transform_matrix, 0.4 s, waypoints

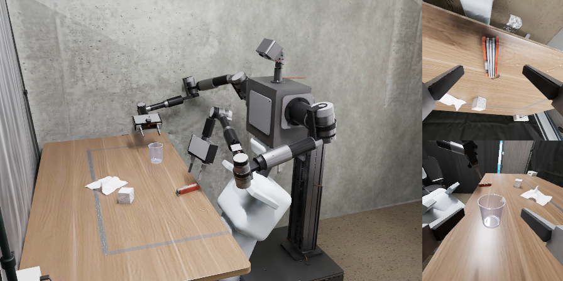R 549 -379 126, 1 95 -32, 100 -1 0, 82. L 455 95 82, 33 7 -94, -24 97 -2, 82. Camera 954 1675 845, -32 -88 -34, -94 34 0
right matrix: 0.003 1.000 0.011 0.549 0.319 -0.012 0.948 -0.379 0.948 0.000 -0.319 0.126; gripper: 0.082
left matrix: -0.912 -0.239 0.333 0.455 -0.231 0.971 0.066 0.095 -0.339 -0.017 -0.941 0.082; gripper: 0.082

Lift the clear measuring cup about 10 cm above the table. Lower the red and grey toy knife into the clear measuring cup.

right matrix: 0.007 1.000 0.002 0.548 0.316 -0.004 0.949 -0.371 0.949 -0.006 -0.316 0.117
left matrix: -0.912 -0.239 0.333 0.454 -0.231 0.971 0.066 0.094 -0.339 -0.017 -0.941 0.075; gripper: 0.055
